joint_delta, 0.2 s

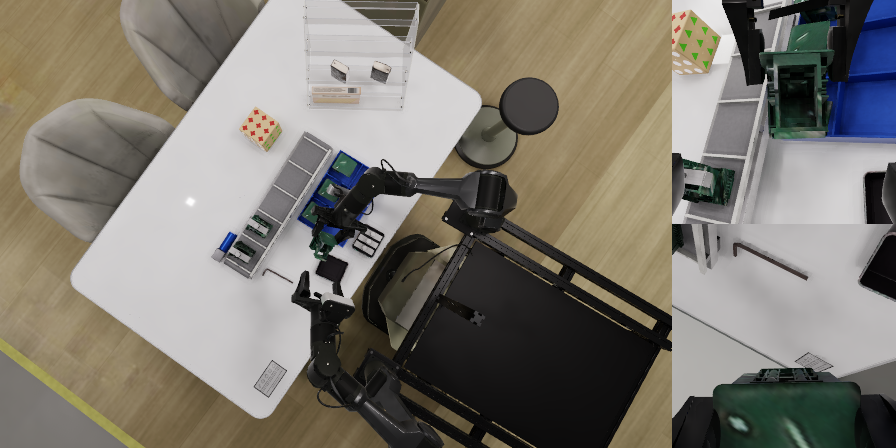R joints 23 107 -84 57 49 61, 360 26 180, 11 78 -61, -87 -22 -44, 50. L joints -8 76 -63 -47 54 103, 303 131 255, 48 -64 -60, -85 -16 -51, 79. Camera 326 31 1187, 3 -4 -100, -83 -56 0

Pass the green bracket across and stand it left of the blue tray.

R500497497521506498485 L503515500478511505501
